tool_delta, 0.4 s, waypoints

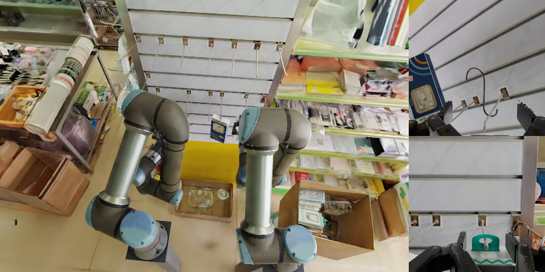R 219 927 712, 8 2 100, 100 0 -8, 58. L -127 975 663, 47 15 87, -79 -36 49, 87. Camera 2235, 1 84 55, 100 -1 0

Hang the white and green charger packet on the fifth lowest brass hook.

R507499434500500500529 L500500500500500500501
